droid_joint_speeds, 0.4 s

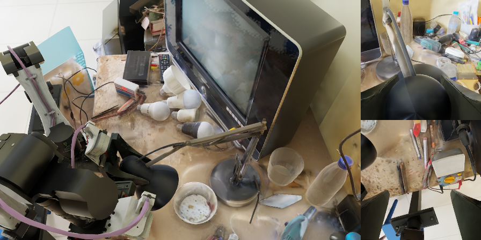R joints -27 92 115 -86 -5 -7, 279 -362 317, 45 -14 -88, -32 -95 -1, 86. L joints -64 117 69 60 -51 7, 352 -189 230, 97 -22 14, -23 -97 4, 56. Camera 390 -579 944, 8 60 -80, 99 -13 0

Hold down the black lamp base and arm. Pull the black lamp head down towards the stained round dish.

[0.00, 0.00, 0.00, 0.00, 0.00, 0.00, 0.00, 0.00, -0.01, 0.00, -0.02, 0.01, -0.02, 0.84]
